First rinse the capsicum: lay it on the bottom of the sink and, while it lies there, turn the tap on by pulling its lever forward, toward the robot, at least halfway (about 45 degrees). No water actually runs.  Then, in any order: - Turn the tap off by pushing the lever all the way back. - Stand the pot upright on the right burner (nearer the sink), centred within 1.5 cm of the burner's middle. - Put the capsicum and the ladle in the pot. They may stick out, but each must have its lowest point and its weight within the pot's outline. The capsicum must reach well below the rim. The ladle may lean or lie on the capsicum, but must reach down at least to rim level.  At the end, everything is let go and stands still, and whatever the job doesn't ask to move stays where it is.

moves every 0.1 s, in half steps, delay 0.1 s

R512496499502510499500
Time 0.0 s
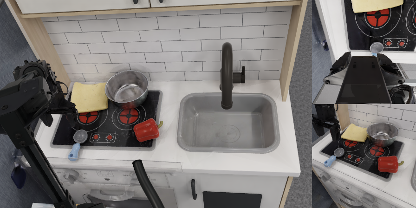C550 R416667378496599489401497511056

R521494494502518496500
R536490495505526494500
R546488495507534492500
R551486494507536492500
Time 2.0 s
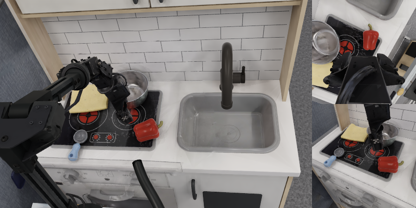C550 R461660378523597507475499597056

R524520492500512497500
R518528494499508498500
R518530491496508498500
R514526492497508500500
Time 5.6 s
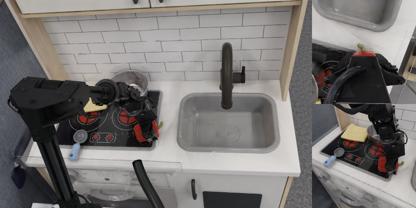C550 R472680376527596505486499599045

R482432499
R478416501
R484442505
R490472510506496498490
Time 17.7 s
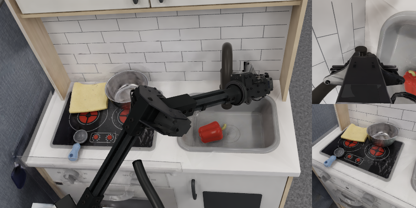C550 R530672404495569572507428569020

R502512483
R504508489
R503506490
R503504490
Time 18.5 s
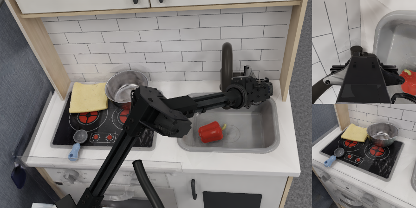C550 R530674402494569572508428569020

hold
hold
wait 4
R496484521
R493470543
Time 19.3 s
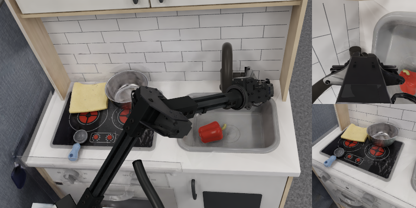C550 R530674401495570571508429570020

R485458554
R482448559
R480442563506496501500
R472442566507494500500
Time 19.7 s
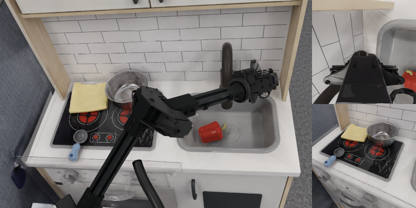C550 R534669404499572569512431572020

R470464550506492501500
R472480536504492502500
R473488528502492503500
R475490524504494502500
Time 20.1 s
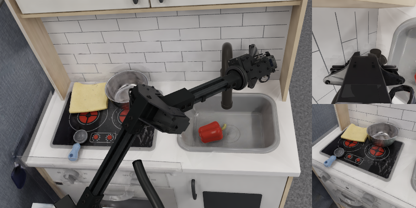C550 R534663409499571571511430570020

R477492522502494503500
R477492522501494502500
R480492517
R485496514
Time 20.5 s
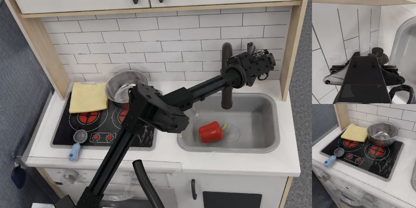C550 R533663410498571571510430570020

R487496512
R487496510
R489496508
R490500507
R492500506
R494500505
R494500505
R494500505
R495500504
R495500504
R495502504
R497500502
hold
R497500502
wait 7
R499500486500500500510
R498502471500500500510
R506478458499500498506
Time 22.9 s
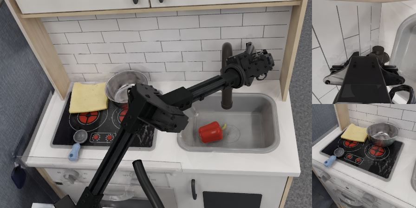C550 R530663410496570571511429570026

R527458440
R553436427484502495500
R566426425470498493500
R561430429466498488500
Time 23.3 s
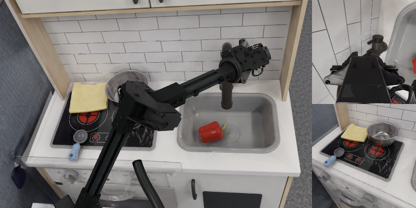C550 R527652406488577563505437578029

R559442423465502487500
R546450415463504488500
R535454413462504486500
R516448415463500488500
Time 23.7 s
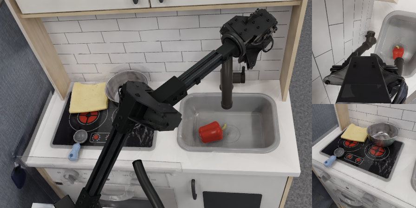C550 R527643398489590543496456590029

R497436422465498487500
R480448437475498486500
R465464457484498489500
R461476459486498491500
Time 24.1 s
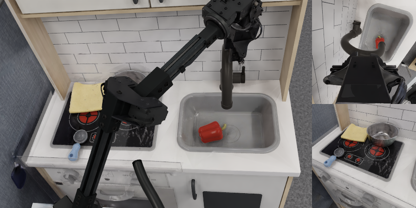C550 R516634390490598520484479596029

R497484462493504490500
R497492470498506491500
R483506470497504492500
R468506471496502491500
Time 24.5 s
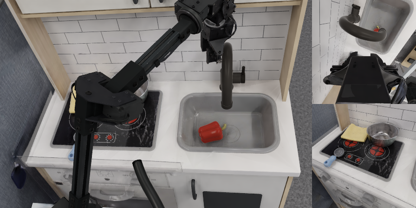C550 R507633389491598516479483596029

R492498476498504491500
R493504480498506491500
R486518481500506493500
R471520484500502493500
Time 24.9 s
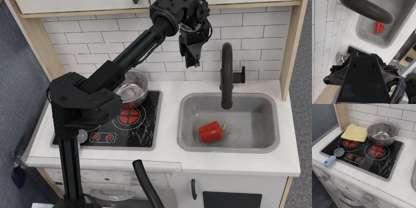C550 R496636390491599513474485595029

R492508483501506492500
R496512485502504493500
R489522488502504493500
R476530491502504493500
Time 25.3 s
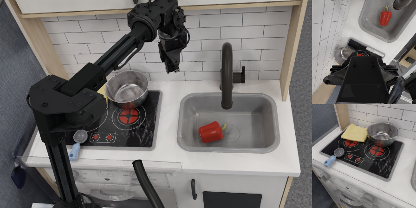C550 R483640391491599513469485594029

R496516491502504493500
R501518492502504493500
R494530495505506494500
R480538497504504495500
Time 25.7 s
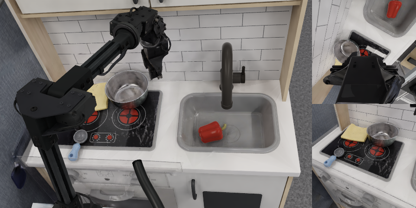C550 R475645393492599514466484593029

R499520496502504493500
R506526498502506493500
R500538503505506494500
R491544502504504495500
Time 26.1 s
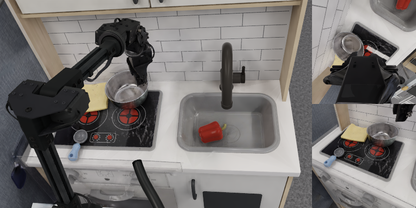C550 R466651395492598516463482591029

R506532498502506496500
R520534500500506497500
R528538501500508497500
R529538498499510496500
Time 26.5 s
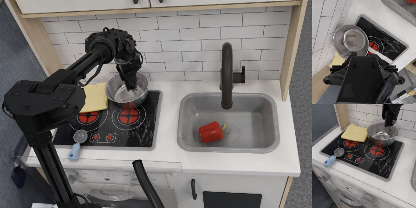C550 R459658397492598517459481589029

R530534497499510496500
R533528497502510496500
R538524497500510497500
R538520497500510497500
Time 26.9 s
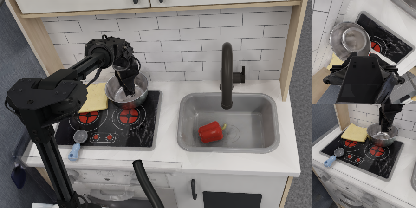C550 R457662397492598518459481589029

R538520497500510497500
R536520498500510497500
R536520498500510497500
R539516495500510497500
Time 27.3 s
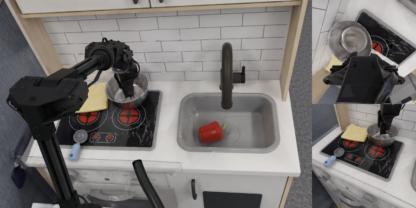C550 R456664398492598518459481589029

R541510494502510496500
R544506495501510494500
R544506495499510496500
R544506495500510497500
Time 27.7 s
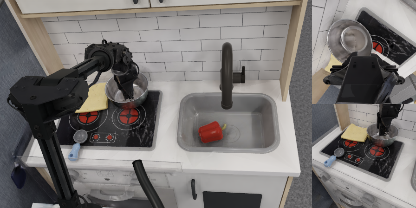C550 R456665398492598518459481589029

R544504495500510497500
R535504496500508497500
R525502496500506497500
R519502498
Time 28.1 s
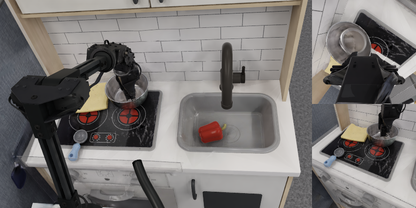C550 R457666398493598518460481590029

R509500498
R504500499
hold
hold
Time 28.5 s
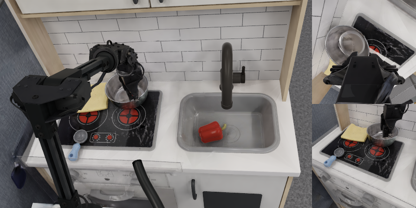C550 R459666398494598518461481590029

hold
R502514496
R503528488
R499538488
R495540494
R496534498
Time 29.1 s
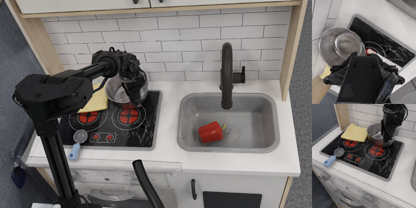C550 R460671397495598519461481590029

R494530499
R493520500
R493514500
R493508500500500503471
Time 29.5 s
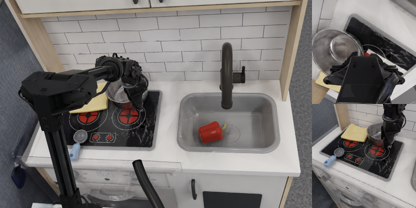C550 R460676397495598518462481590029

R492504499500500503471
R494502499501500502484
R494502499500498500495
R494500499498498501495
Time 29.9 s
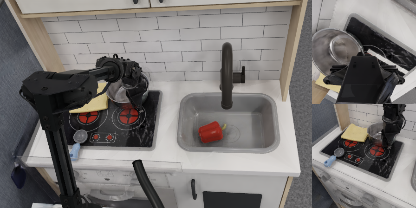C550 R460676397495598519462481591005

R493500498498498501495
R496474491
R496446485
R497456490
R500472503
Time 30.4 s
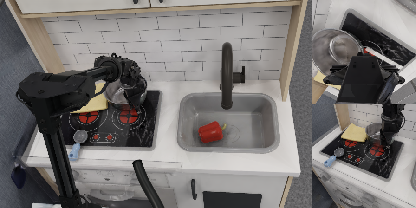C550 R459673395493599516462483591005

R500488503
R500490503
R501490502
R501490502
R498492501
R500494500
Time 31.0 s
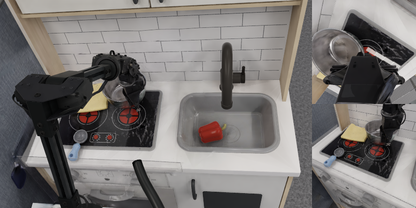C550 R459671395494598517461482590005

hold
hold
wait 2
R501502472
R503506450
